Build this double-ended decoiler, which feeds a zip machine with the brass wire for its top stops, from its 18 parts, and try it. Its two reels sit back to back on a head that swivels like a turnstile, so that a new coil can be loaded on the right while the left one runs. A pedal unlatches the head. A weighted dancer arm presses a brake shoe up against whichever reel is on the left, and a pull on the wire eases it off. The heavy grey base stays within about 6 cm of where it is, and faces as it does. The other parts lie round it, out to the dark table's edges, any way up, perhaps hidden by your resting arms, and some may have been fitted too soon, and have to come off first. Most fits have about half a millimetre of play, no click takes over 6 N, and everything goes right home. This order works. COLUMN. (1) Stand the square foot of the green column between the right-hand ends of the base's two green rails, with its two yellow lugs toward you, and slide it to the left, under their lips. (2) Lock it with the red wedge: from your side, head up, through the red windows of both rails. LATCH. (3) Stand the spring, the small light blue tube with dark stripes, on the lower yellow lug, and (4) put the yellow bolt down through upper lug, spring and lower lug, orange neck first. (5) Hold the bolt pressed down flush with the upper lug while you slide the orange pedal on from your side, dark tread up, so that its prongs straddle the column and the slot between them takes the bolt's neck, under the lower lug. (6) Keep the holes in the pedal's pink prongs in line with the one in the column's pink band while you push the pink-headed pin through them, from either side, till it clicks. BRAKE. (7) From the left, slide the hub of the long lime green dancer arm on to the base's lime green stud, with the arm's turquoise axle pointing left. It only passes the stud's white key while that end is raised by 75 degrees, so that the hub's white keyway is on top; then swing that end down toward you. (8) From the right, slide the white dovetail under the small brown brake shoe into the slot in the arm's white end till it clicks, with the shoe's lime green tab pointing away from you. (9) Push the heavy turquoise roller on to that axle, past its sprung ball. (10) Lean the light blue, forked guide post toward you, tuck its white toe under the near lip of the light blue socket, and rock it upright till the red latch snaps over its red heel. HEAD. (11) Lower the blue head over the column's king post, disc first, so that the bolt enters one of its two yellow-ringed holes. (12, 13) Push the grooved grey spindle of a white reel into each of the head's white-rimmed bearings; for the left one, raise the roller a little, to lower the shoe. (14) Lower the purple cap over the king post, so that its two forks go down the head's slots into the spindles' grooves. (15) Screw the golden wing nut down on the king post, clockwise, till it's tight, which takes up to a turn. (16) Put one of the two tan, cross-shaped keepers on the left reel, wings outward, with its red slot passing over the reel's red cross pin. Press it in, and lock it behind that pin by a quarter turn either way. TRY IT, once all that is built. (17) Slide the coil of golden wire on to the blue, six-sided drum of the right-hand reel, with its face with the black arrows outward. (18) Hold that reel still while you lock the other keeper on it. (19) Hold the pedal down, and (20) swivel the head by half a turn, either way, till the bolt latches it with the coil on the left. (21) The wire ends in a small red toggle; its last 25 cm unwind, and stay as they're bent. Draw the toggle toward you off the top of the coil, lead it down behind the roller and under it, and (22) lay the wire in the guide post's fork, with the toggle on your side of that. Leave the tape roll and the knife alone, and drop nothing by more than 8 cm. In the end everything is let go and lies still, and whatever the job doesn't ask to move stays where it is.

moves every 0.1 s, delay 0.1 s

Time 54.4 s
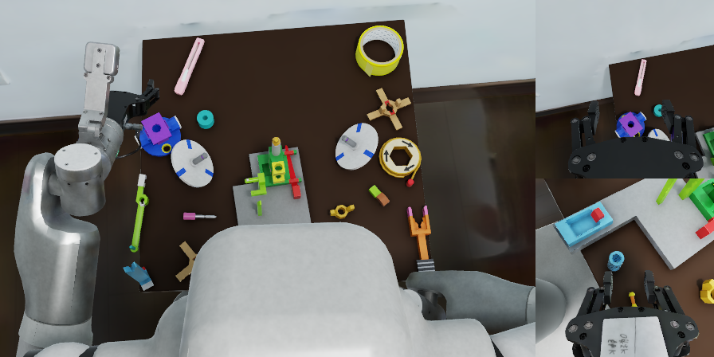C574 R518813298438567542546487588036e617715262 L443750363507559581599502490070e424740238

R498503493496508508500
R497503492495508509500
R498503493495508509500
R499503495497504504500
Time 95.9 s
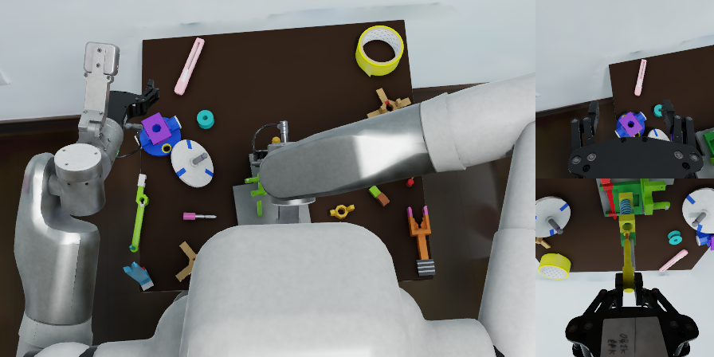C574 R505771339497592538400499494012e579674318 L443750363507559581599502490070e424740238

R502499503
hold
hold
hold
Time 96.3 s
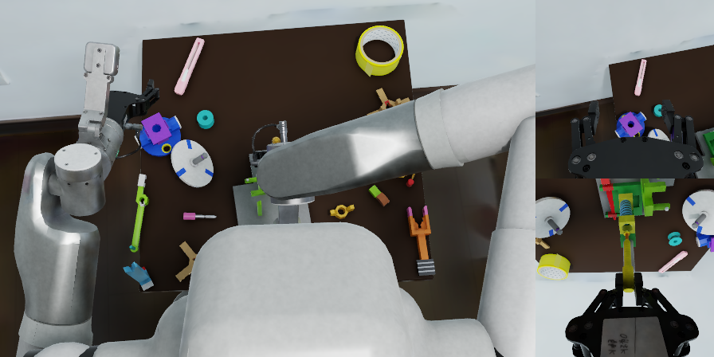C574 R506771339498592539400500494012e577671318 L443750363507559581599502490070e424740238

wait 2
R500502499499499500490
R499505499499497500490
R500507500
R501508500499498499490e494495501
R500506499e493493502
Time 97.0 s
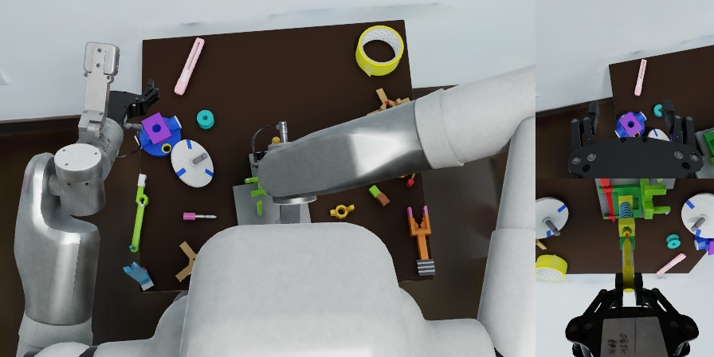C574 R505773339497593537400500491012e576671318 L443750363507559581599502490070e424740238

R501504502
R501506501
R501507500
R500508499
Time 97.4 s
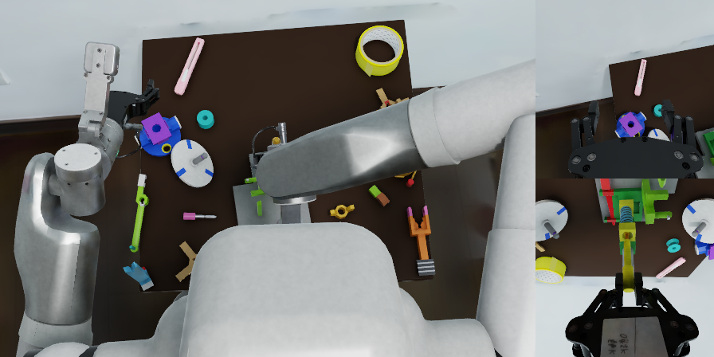C574 R506775340497593537401501490012e575670319 L443750363507559581599502490070e424740238

R500508499
R500507499
R500508499e495500501
R500508499e495500501
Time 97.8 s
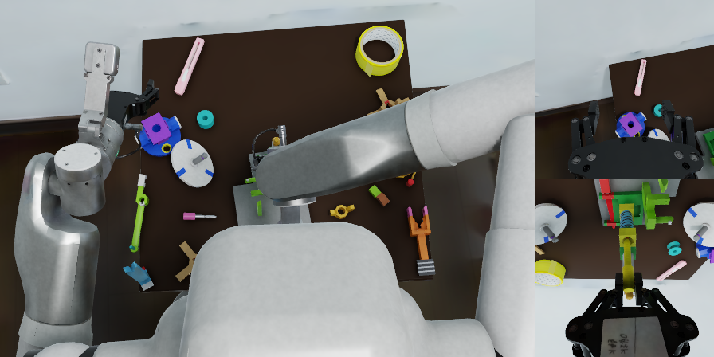C574 R505777339497593537401500490012e574672319 L443750363507559581599502490070e424740238

R501506500
R500506501
R500508499
R501508499
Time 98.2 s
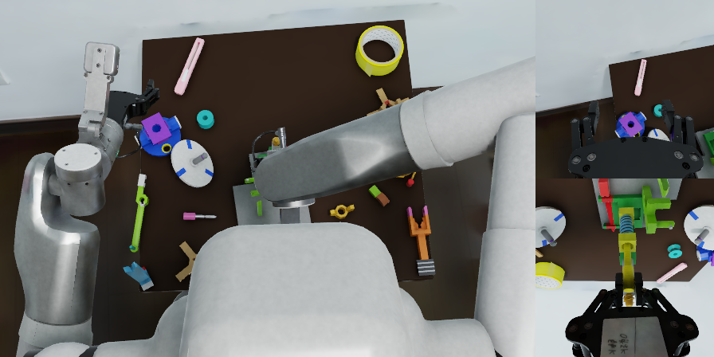C574 R505780340497593537401501490012e572672319 L443750363507559581599502490070e424740238

R500508499
R500508499
R500507499
R500508499
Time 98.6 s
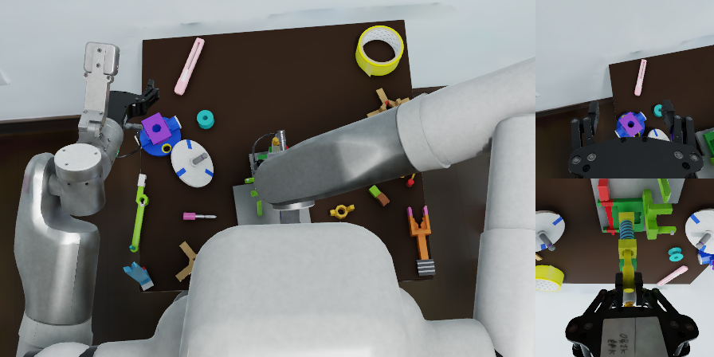C574 R505782339497593537401501490012e572674319 L443750363507559581599502490070e424740238

R500509499
R501508498
R501507499
R500508499
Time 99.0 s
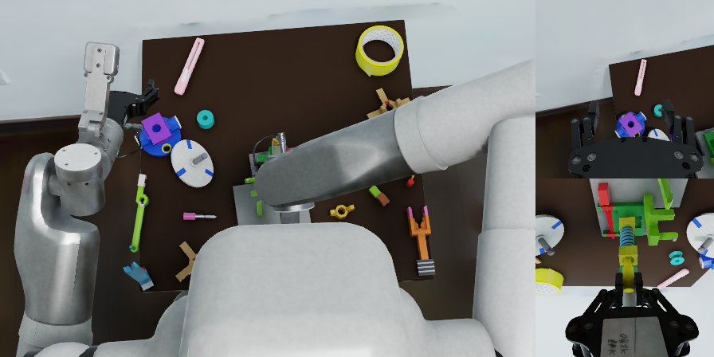C574 R506785339497593537401501490012e571676319 L443750363507559581599502490070e424740238

R500507499e502510499
R500508499e503511499
R500509499
R500507499
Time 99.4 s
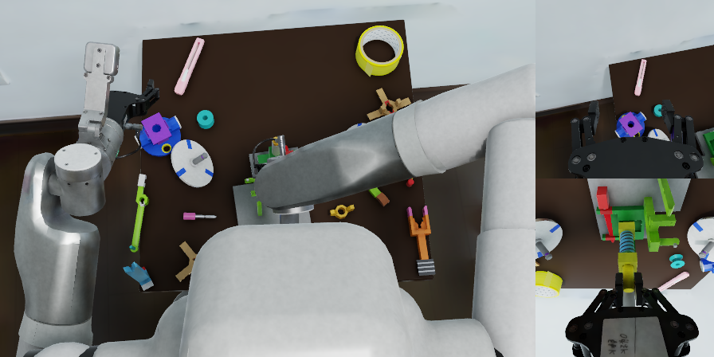C574 R505788339497593537401501490012e571678319 L443750363507559581599502490070e424740238

R500504499
R500502499
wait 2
R500501499500500500514
R500501499500500500514
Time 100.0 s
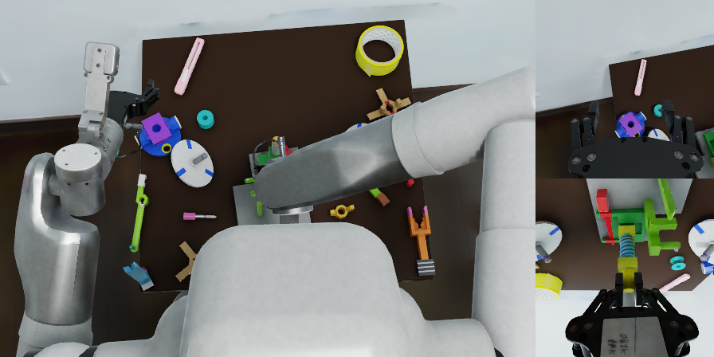C574 R505789339497593537400501490013e571680319 L443750363507559581599502490070e424740238

R500500500500500500511
hold
hold
hold
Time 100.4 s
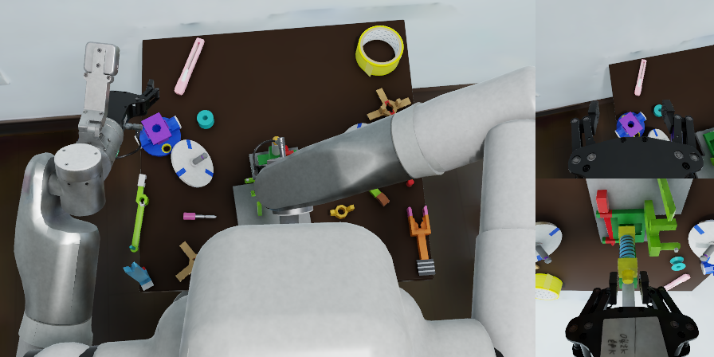C574 R505789339497593537400501490025e571679319 L443750363507559581599502490070e424740238

hold
R500489495
R501477491
R510478486501500501505
R521486482502500501505
R519495485
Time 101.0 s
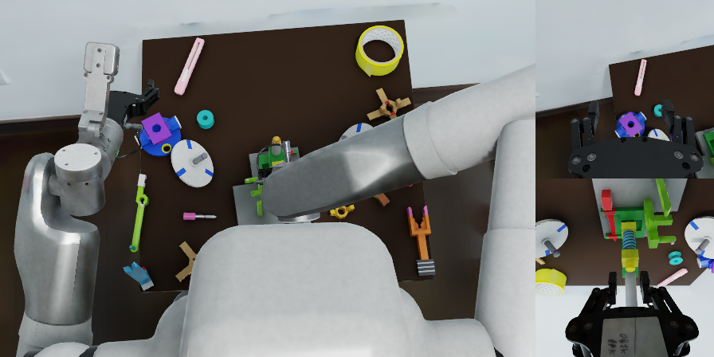C574 R508783335496592538400500490027e575676319 L443750363507559581599502490070e424740238

R520504488
R526510488501501500500
R531515483501501499500
R530516481501501500500
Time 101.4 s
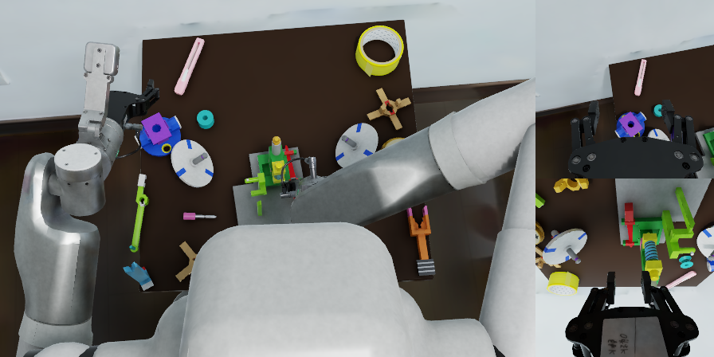C574 R518784330496592540400500491029e582675317 L443750363507559581599502490070e424740238

R531516481e526515488
R532516481500501499500e530518485
R532517480500502499500
R530517480
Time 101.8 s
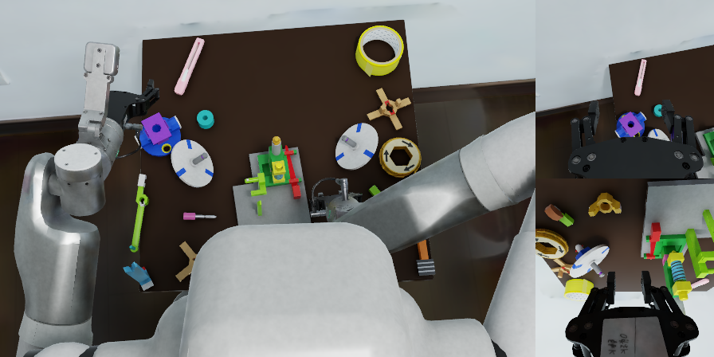C574 R530790324497591542400500491029e592680312 L443750363507559581599502490070e424740238

R531516481501501500500e527514481
R531516481e530516477
R533518478
R531516480500501500500
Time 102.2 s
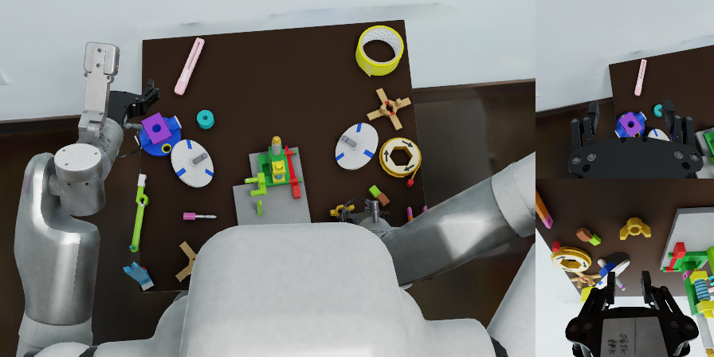C574 R542796318496590544400500492029e602685306 L443750363507559581599502490070e424740238

R531515482e525511475
R531516480501501499500e527512470
R533516481
R532517480500502500500
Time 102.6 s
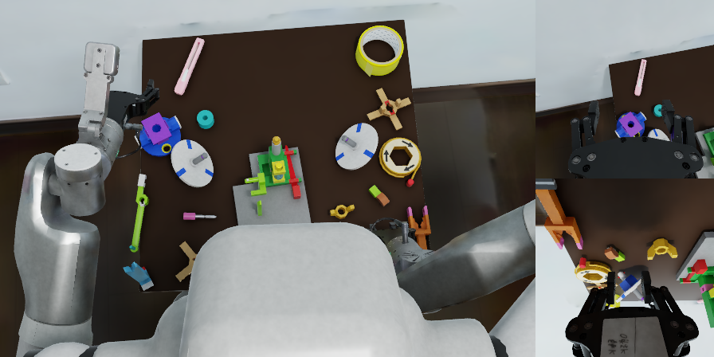C574 R554802312496589546400500492029e611688296 L443750363507559581599502490070e424740238

R532516482e522507468
R531515482501502499500e519506469
R521510489
R515508491
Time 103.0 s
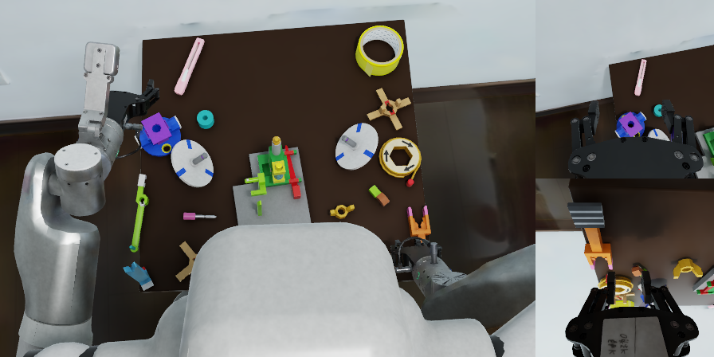C574 R566808306497588548400500494029e619690286 L443750363507559581599502490070e424740238

R514507493e510502479
R516508491e512503476
R514507492
R510505494501501500500
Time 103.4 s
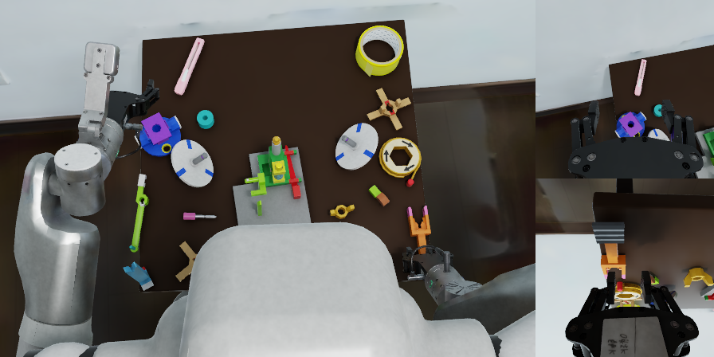C574 R571811303497588548400500494029e622691279 L443750363507559581599502490070e424740238

R508503496
R507504495e507502482
R507504496e508503479
R509504495
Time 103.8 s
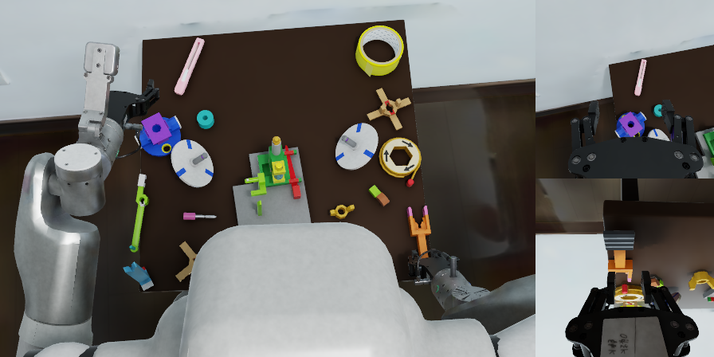C574 R574812302497587549400500494029e624692275 L443750363507559581599502490070e424740238

R507503496
R504501498
Re502501493
Re502501493
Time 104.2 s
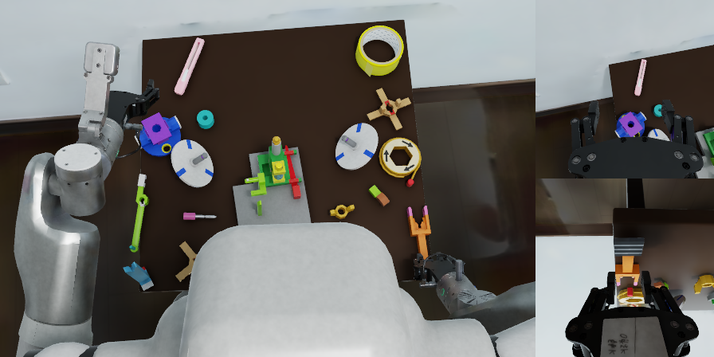C574 R576813301498587549400501494029e625692272 L443750363507559581599502490070e424740238

hold
hold
hold
hold
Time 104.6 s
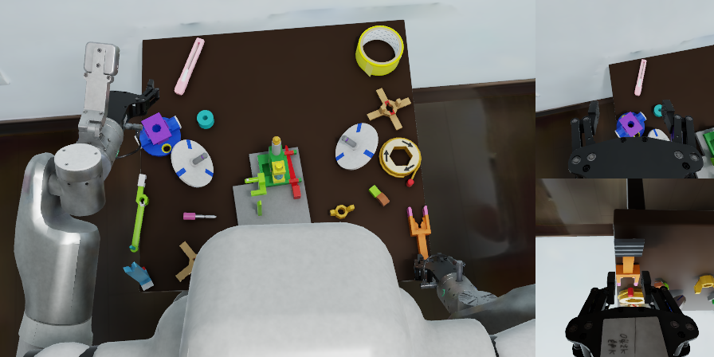C574 R576813301498587549400500495029e626692271 L443750363507559581599502490070e424740238

hold
R500508505
R499514509
R499513508501500500500
R499511506e497510498
R500510504e498509496
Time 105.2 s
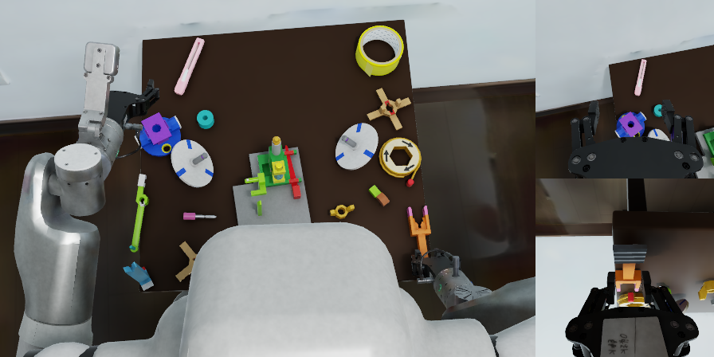C574 R576818304498587550400500494029e624696273 L443750363507559581599502490070e424740238

R500509503
R499508503
R499506503
R499506503
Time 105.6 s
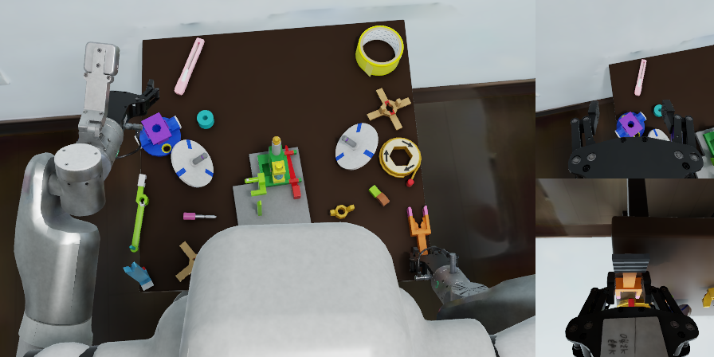C574 R576821306498587550400501494029e623698273 L443750363507559581599502490070e424740238

R500507503
R500505502
R500502501500500500471
R499501500500500500471
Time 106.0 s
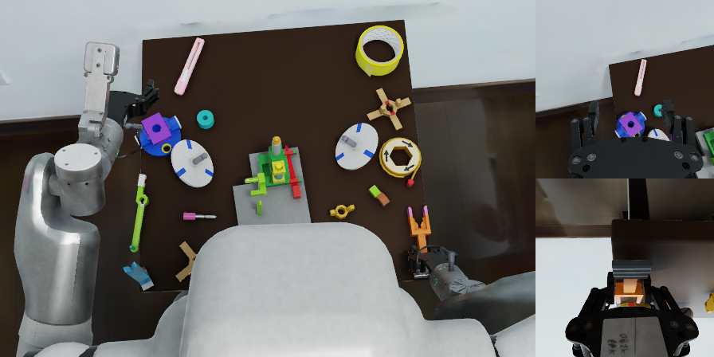C574 R576822306498587550400501494018e622699274 L443750363507559581599502490070e424740238

R499501500500500500482
R500501499500500500487
R500501499500500500487
R500501499500500500487
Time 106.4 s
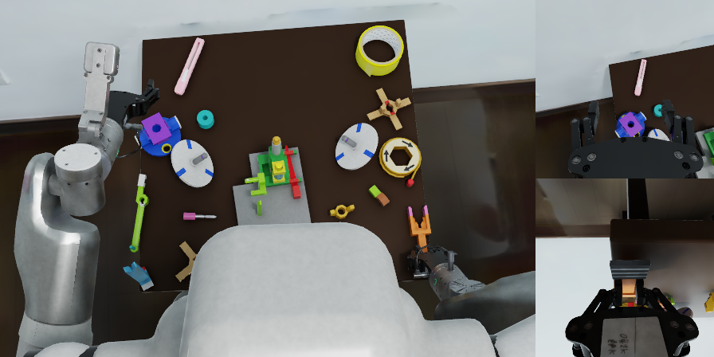C574 R576822307498587550400500494014e622699274 L443750363507559581599502490070e424740238

hold
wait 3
R491486501
R482471503500499500490
R471471507
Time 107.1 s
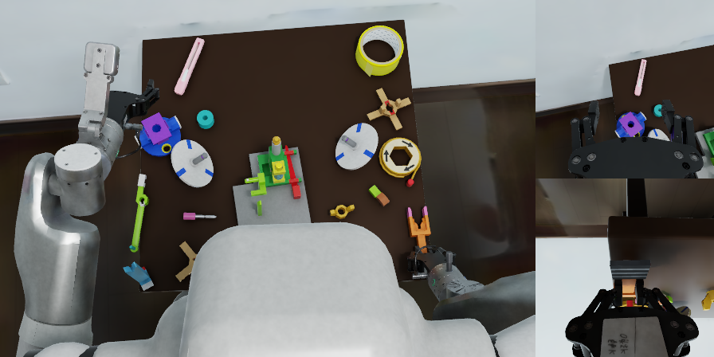C574 R574819306498587549400501494014e622699274 L443750363507559581599502490070e424740238

R467480509501499501490
R463484509
R475490506
R475493506501498501490
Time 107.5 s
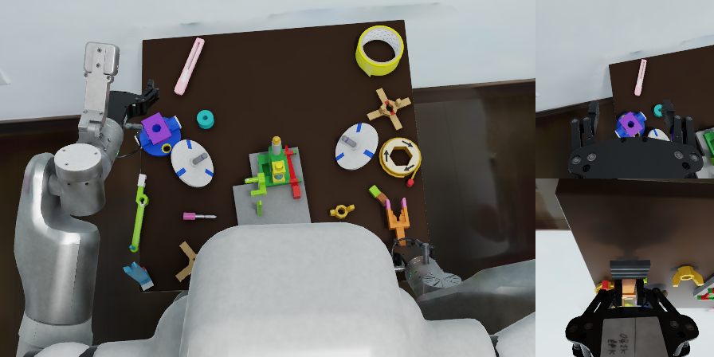C574 R560811308497587550400500493014e620700278 L443750363507559581599502490070e424740238

R470494507
R461492508
R474494506
R474496505500498501490
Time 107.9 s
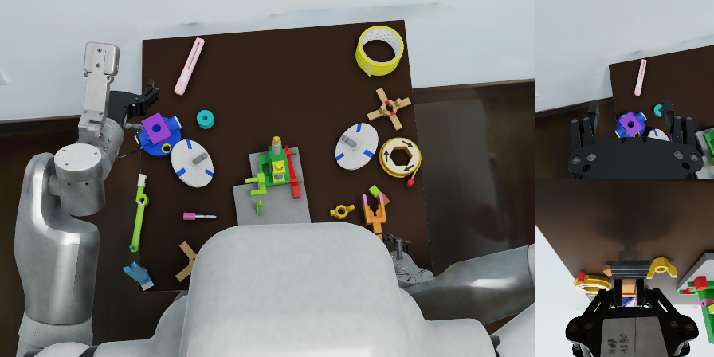C574 R551809310496586550400501492014e615704282 L443750363507559581599502490070e424740238

R469498506
R461496508
R475498504
R475500504500498501490e481507516
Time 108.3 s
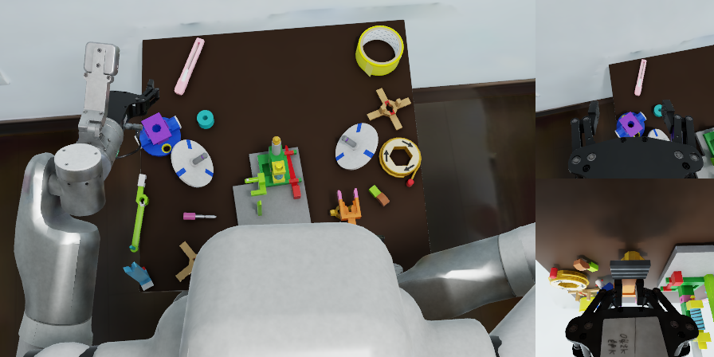C574 R539808312496586550400500490014e608709288 L443750363507559581599502490070e424740238

R470502505e474510520
R462499509
R476499506501499500490
R477502505
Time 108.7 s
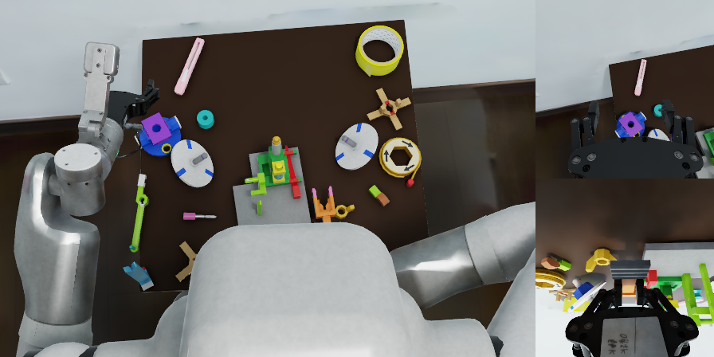C574 R527809314495587550401500489014e599713294 L443750363507559581599502490070e424740238

R475506504500499500490
R472504505
R479504504e478504511
R484503503500499500490e481501511
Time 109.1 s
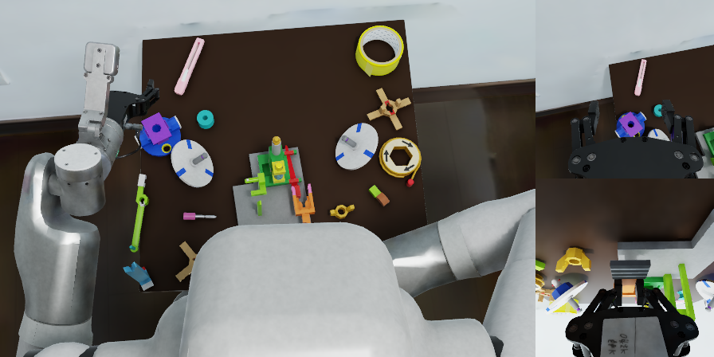C574 R518810315494587550401500488014e591716296 L443750363507559581599502490070e424740238

R487501504
R490501502
R491501501
R492502500
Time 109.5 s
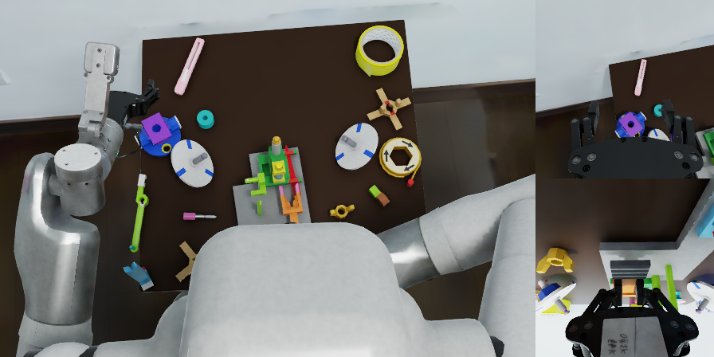C574 R512811316494586550401500487014e585717299 L443750363507559581599502490070e424740238

R492502500
R493502500e488499507
R493502500e488497508
R495500503
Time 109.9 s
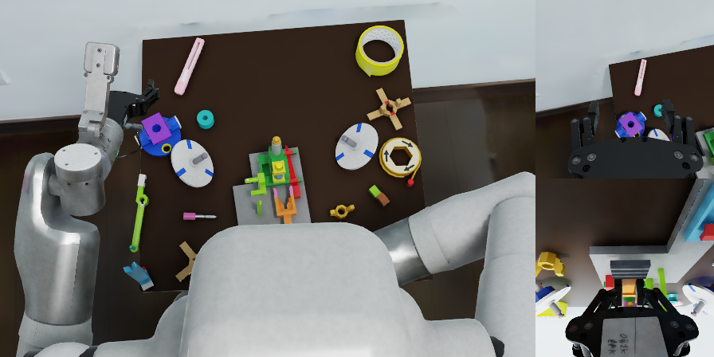C574 R509812315494587549401500487014e582718300 L443750363507559581599502490070e424740238

R498499502
hold
hold
hold
L506511491495501495460
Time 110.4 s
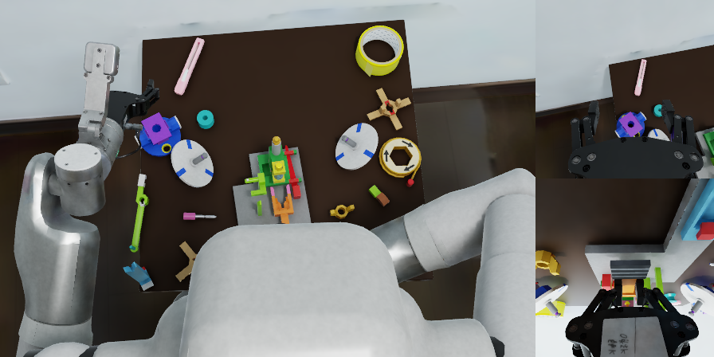C574 R509812315494587550401500487014e581717301 L443750363507559581599502490070e424740238

L512522482490502491460
L509520485492502493460
L512518487492502492461e499499496
L519522484490502490473e502500498
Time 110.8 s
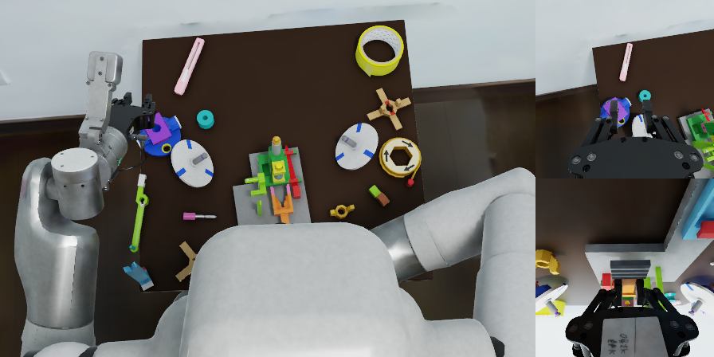C574 R509812316494586550401500487014e581717301 L449757357519566573598487487011e426740236

L513518488492501494490
L518517488491502493500
L525518487490502490500
L518514491492502493500
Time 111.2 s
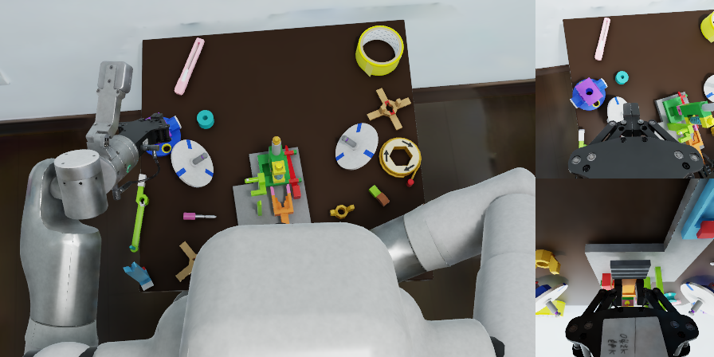C574 R509812316494586550401500487014e581717301 L457765351529572563595473487000e426740236

L520514491492502493500e491497507
L525516490490502491500
L521513492492502493500
L522511494492502493500e497500510
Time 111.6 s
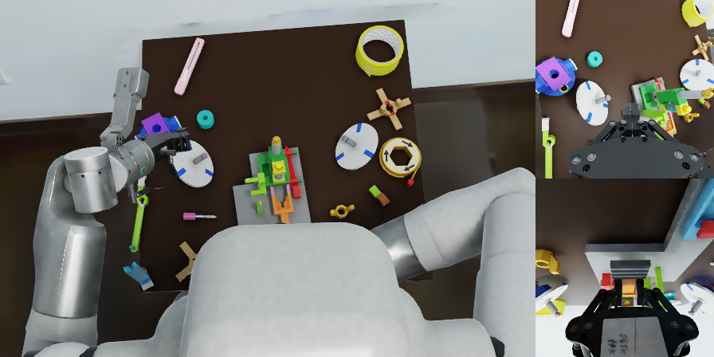C574 R509812316494586550401500487014e581717301 L465770348538575554592462488000e425740238

L528514492489503491500e496499513
L520512494492502494500
L521511495492502494500
L531512492489502490500e505502513
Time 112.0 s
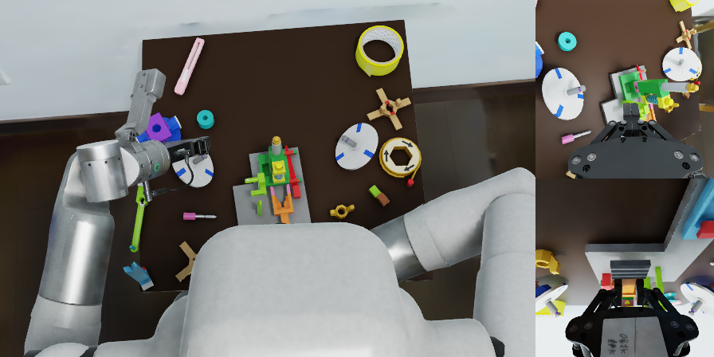C574 R509812316494586550401500487014e581717301 L476775345550576542585449491000e425740243

L524510494492502493500e498499511
L522511495492502494500
L528512494489502491500
L526509495492502492500e497498514
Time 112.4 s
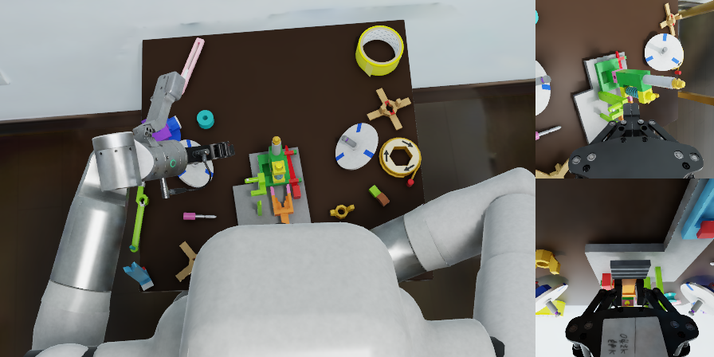C574 R509812316494586550401500487014e581717301 L488779342561573530577437497000e426741248

L525509496492502493500e490496517
L527512493489503493500
L523510495492503494500
L521508497493502494500e496496516
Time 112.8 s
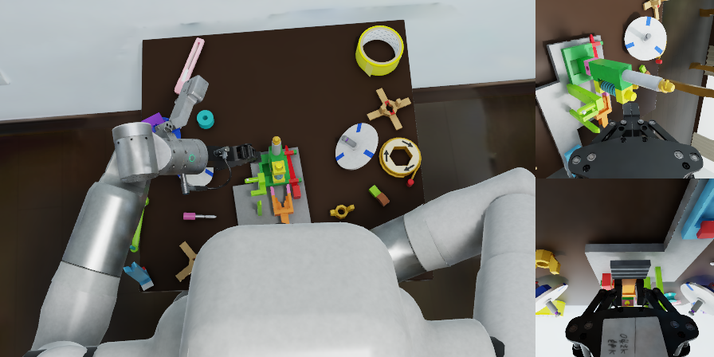C574 R509812316494586550401500487014e581717301 L497782341569570520571429503000e427740253

L520508497493502494500e491494518
L515509497494502497500
L514507497495501497500
L510504499497501497500e492494512
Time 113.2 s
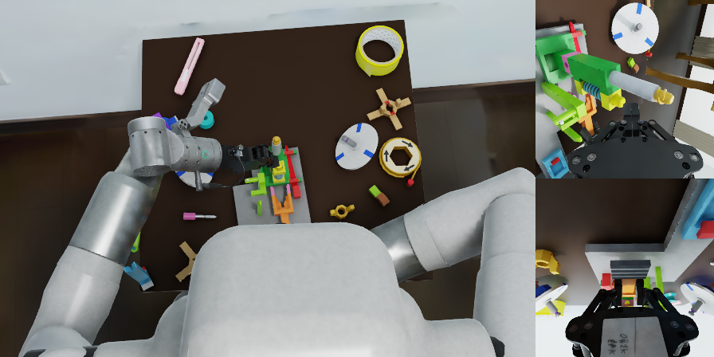C574 R509812316494586550401500487014e581717301 L505785339575565512565424508000e425739259

L505506499e485492512
L497510500
L499509499
L500507500e490494507
